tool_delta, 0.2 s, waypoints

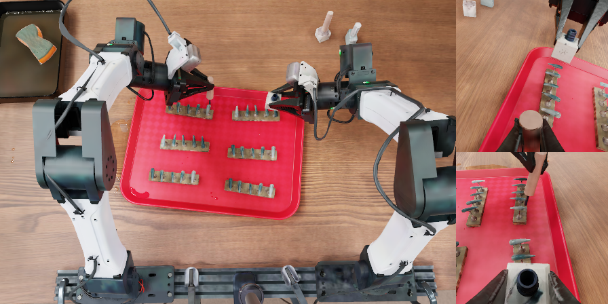R 105 795 362, -90 42 15, 18 4 98, 27. L -49 782 393, 91 41 5, 17 -25 -95, 13. Camera 891, 0 96 29, 100 0 0

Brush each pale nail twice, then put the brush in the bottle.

R498498488498503498473 L552507483502502511487
